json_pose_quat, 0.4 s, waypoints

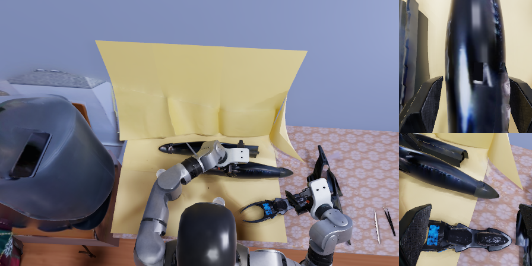R 231 -276 182, 73 33 -60, 39 -92 -2, 82. L 325 -91 71, 1 -51 -86, -100 -2 0, 57. Camera -23 21 1053, 44 2 -90, 7 -100 1
{"right": {"position": [0.231, -0.276, 0.182], "rotation": [0.100, -0.878, -0.173, -0.436], "gripper": 0.082}, "left": {"position": [0.325, -0.091, 0.071], "rotation": [0.186, 0.690, -0.674, 0.187], "gripper": 0.057}}

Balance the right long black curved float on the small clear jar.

{"right": {"rotation": [0.099, -0.878, -0.173, -0.436]}, "left": {"position": [0.308, 0.060, 0.084], "rotation": [0.184, 0.703, -0.661, 0.190], "gripper": 0.020}}
